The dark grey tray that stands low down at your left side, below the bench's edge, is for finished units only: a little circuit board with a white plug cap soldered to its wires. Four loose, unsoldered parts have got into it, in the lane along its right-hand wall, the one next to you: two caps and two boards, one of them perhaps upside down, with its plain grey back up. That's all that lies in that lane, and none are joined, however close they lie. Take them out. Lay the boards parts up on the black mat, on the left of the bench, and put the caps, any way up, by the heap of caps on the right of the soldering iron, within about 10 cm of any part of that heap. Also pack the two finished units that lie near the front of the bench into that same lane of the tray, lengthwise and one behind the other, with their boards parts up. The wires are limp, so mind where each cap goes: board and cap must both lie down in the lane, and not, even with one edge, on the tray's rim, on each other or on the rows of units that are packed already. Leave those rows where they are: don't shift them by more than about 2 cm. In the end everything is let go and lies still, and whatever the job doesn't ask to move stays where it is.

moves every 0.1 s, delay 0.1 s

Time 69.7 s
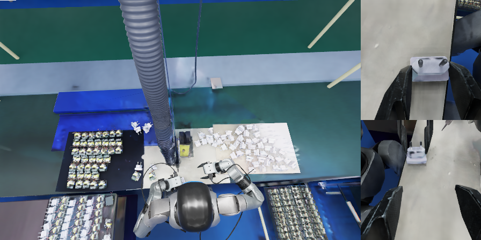C566 R525745278424563484479499598054e588713247 L502755267574563523531498405035e453727214

hold
hold
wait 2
L500500500500501500520
L500500500500501500520
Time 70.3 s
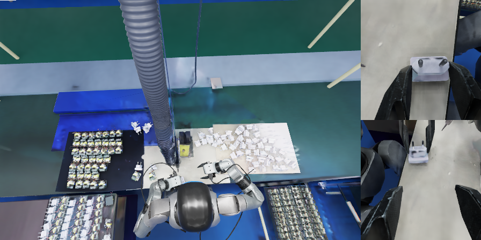C566 R525745278424563484479499598054e588713247 L501755268574563524532499405043e453727214

L500500500500501500517
hold
hold
hold
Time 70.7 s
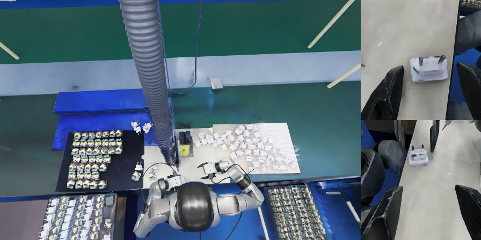C566 R525745278424563484479499598054e588713247 L501755268574563523531499405053e453726213

hold
L493494498
L486489496
L476480497501498500500
L471475498501496499500
L467473498501495499500
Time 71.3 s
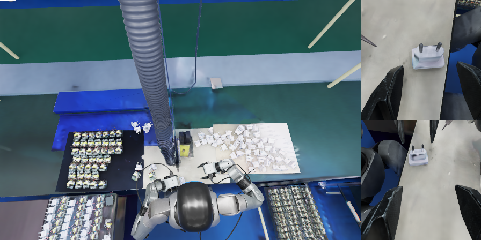C566 R525745278424563484479499598054e588713247 L494751266573564524533498406053e451723211

L478481501502497499500
L474488506502491499505
L468494509502486499505
L469497508501486499500
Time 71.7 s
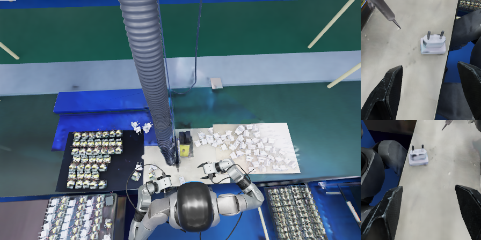C566 R525745278424563484479499598054e588713247 L484745267571562534544499410057e451719206

L467497509501485499500
L463497510501482499500
L469498508500484499500
L467498506500483500505
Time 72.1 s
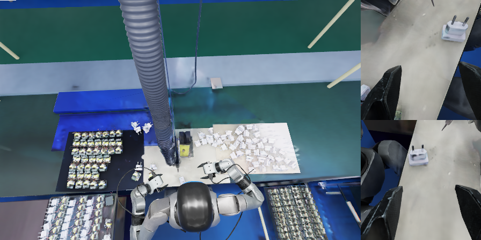C566 R525745278424563484479499598054e588713247 L474745269565560546558499418057e453718203

L462497505500481500505e503494493
L455498504500477500505
L455497503500476500500
L456497500499476500500
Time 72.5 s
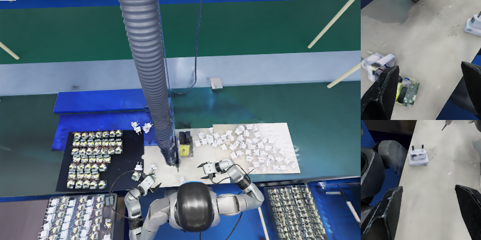C566 R525745278424563484479499598054e588713247 L462744270554559559574498433063e455717201

L456498497498475500500
L457498495498475501500
L457498493498475501500
L458498491498475501500
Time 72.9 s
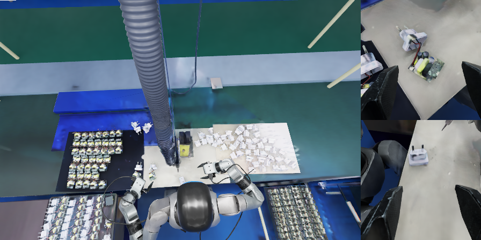C566 R525745278424563484479499598054e588713247 L448743269534560572591497459064e459716199

L458499489497475501500
L460499488497475501500
L459498487496475501500
L459498485496475501500
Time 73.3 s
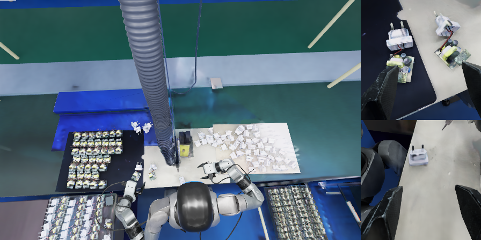C566 R525745278424563484479499598054e588713247 L437743266517561577598496482064e460716198

L459498484496475501500
L460499484497475501500
L461500484497475502500
L462500484497475502500
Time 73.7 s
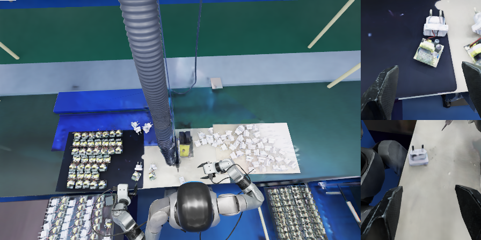C566 R525745278424563484479499598054e588713247 L426743262496564577600496509064e461717198

L463501483498474502500
L465502483498474501500
L466504482498474501500
L468505482498475502500
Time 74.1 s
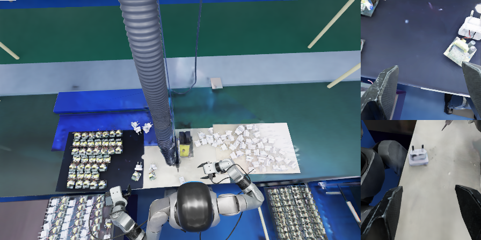C566 R525745278424563484479499598054e588713247 L416743259475565572593497536064e462720200

L469506480499475502500
L471507480499475502500
L472507480499475503500
L474509479498474503500
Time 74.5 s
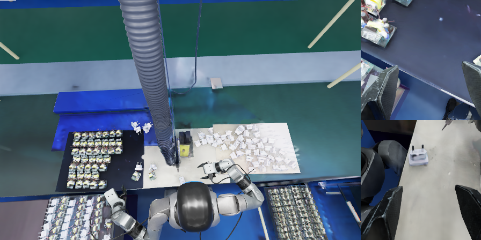C566 R525745278424563484479499598054e588713247 L408746255456563563580496560064e464725204

L475511478498474503500
R493503497 L476512477498474504500
R486507495501499499500 L478513477499475504500
R482510493501498498500e495505508 L479513476499475503500
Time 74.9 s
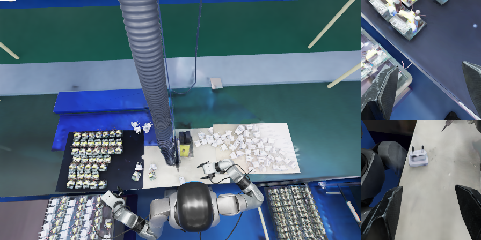C566 R523745277423562484479499598054e587714248 L402751251439562549560496580064e467731211

R481511492501498497500 L479512477499475504500
R481512491500498497500 L480512478499475504500
R481512491500498497500 L482514477498476504500
R481512491500498497500 L484514478498476503500
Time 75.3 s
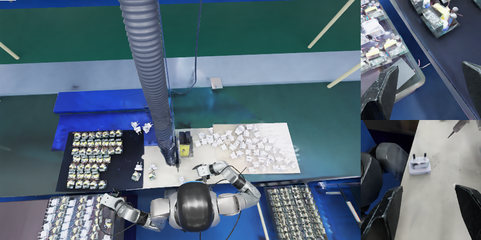C566 R516748274425564483477498597054e585716251 L396756247426559532536495593064e470736219

R481512491500498497500 L485514479498476503500
R488508493 L490509484498483502500
R490507494 L493509485497485502500
R490507494 L494509486497486502500
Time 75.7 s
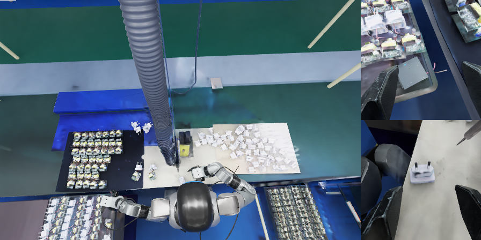C566 R511751272427566482476499597054e581719253 L393760242420558515515496599064e472738226

R487507495500499498500 L495511487497485501500
R492505496 L496506490497490501500
R494504496500499498504 L497505491497492501500
R494504496 L498505493498493501500
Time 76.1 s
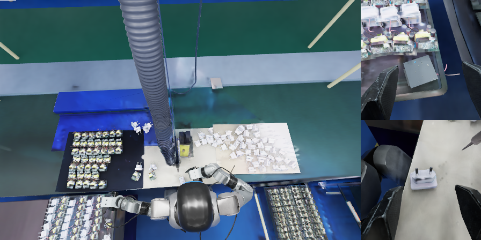C566 R508753271428567482475500597056e579721254 L392763240418558502501497600064e472739231

R492504496 L498506493498491501500
R492504496501499499500 L498506493498491501500
R492504496 L498506493498491501500
R494503496 L498504494497493501500
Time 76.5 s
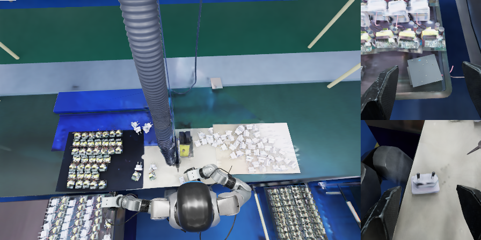C566 R506754270429568482475500597057e578722255 L392765239418558495491496600064e473739233

R496502497 L499502496497496500500
R498501498 L499500497
L499498498
L499498499
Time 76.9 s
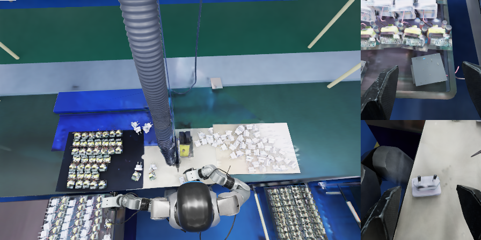C566 R505755270429568482475500597057e577723255 L392767238419558492488497599064e473739235

L498498500
L498497500
L499498501
hold
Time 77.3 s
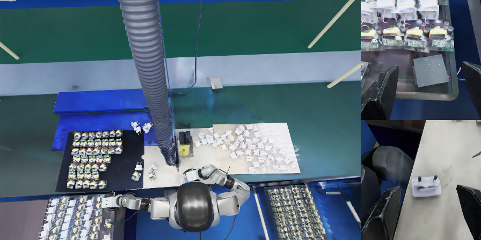C566 R505755269429568482474499597057e577723255 L392766238419558490487499599064e472739234

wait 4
L496509500504508500500
L492519500508515500500
L489527501508513500500
L488529503506507500500
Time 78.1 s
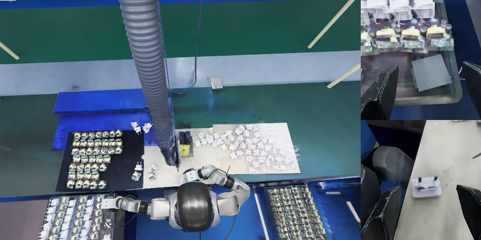C566 R505755269429568482474499597057e577723255 L389772237418557504500494600064e470739231

L491523502503502500500
L495518499
L498509498
L498504497
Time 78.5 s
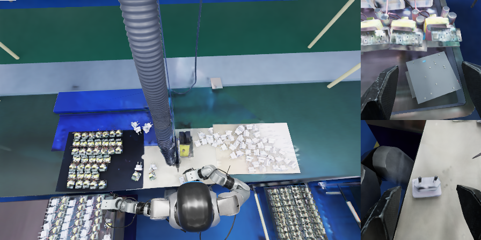C566 R505755269429568482474499597057e577723256 L387777238418558506502492600064e468738231

R503503501501495497500 L501502494498495500500
R506506502502491494500 L502501491496489500500
R498516499501493495500 L503500488495485500494
R489524494500497497500 L503500485494484500494
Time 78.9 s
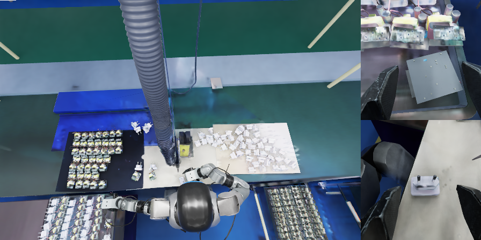C566 R504757269433571478467498594057e575723258 L387777237418557495491496599061e468739233

R486523493 L503504487496489500500
R489519495 L502507489497494500500
R496512498499500498460 L502507492499497499460
R499506499499500499460 L502505495499498499460
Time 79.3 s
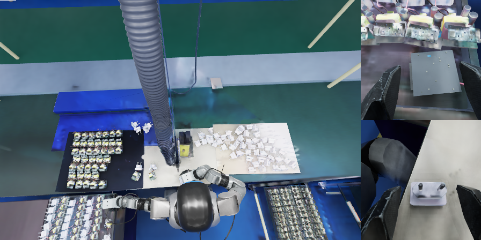C566 R501762268434572478466499594040e572725258 L388779235419557488484499599046e468739235

R500502500500500499460 L500501497500499500460
R501502500500500500466 L500501498500499500460
R501502500500500499466 L500501498500500500460
R500502500499500500466 L500501498
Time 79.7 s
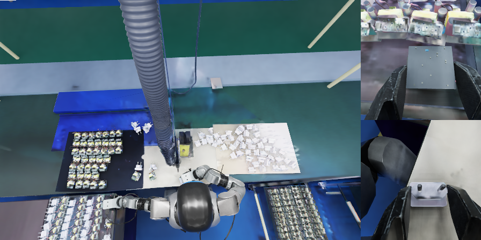C566 R501762268434572478466498594035e573724258 L388779234419557487483499599046e468739235

R515485504 L502488498
R530469509 L505475499
R524470508 L505472501
R507480503 L504478500
